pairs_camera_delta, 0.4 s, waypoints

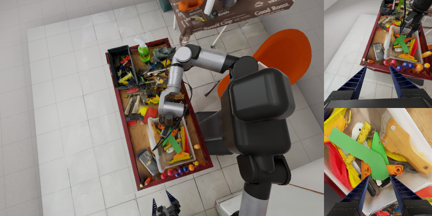R 48 125 1003, 0 49 87, -92 -34 20, 64. L -8 436 755, -38 -47 80, 87 -47 13, 70. Camera 1060, 1 -25 -97

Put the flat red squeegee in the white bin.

R: position x=-3 y=-9 z=-13 rotation rx=+0.0 ry=+0.1 rz=+0.4 grip=+7 | L: position x=+0 y=+1 z=+0 rotation rx=+0.0 ry=-0.1 rz=-0.2 grip=+1
